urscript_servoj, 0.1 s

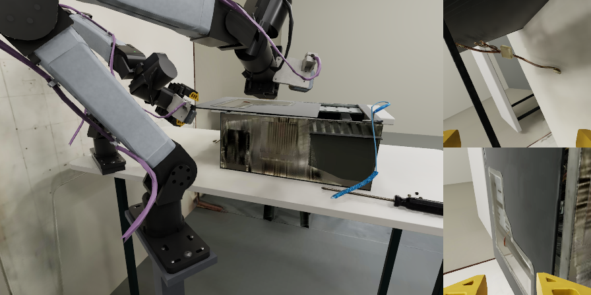R joints -3 54 41 -15 -32 75, 310 -159 251, 78 49 -40, -34 -20 -92, 25. L joints -62 62 34 -30 -59 50, 231 102 165, 88 17 -44, -47 17 -86, 64. Camera -134 -599 289, 54 78 -30, 82 -57 0
servoj([-0.0563, 0.9436, 0.7183, -0.2648, -0.5631, 1.3117]) # right
rq_move(186) # right
servoj([-1.0763, 1.0851, 0.5873, -0.5285, -1.0237, 0.8779]) # left
rq_move(79) # left

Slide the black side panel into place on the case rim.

servoj([-0.0573, 0.9425, 0.7203, -0.2224, -0.5513, 1.3279]) # right
rq_move(185) # right
servoj([-0.9504, 1.0756, 0.7505, -0.8574, -0.8209, 0.8658]) # left
rq_move(73) # left
